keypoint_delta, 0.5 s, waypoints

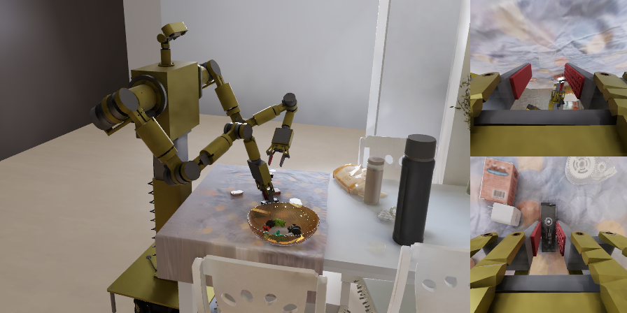R 148 850 1788, 30 94 17, 50 0 -87, 23. L 200 807 2111, -29 64 -71, 92 -1 -39, 52. Camera 871, 0 34 94, 100 0 0

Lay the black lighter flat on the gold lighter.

R494450497512499491499499496 L500500500505500498496500502
